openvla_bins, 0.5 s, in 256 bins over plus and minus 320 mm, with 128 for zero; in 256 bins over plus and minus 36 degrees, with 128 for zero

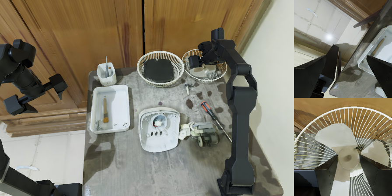R 298 -189 947, -13 9 99, 97 -18 14, 41. L -364 22 629, -1 52 86, 79 -52 32, 86. Camera 710, 0 -57 -82

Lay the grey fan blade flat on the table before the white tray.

124 116 109 144 126 126 0 128 128 128 128 128 128 253
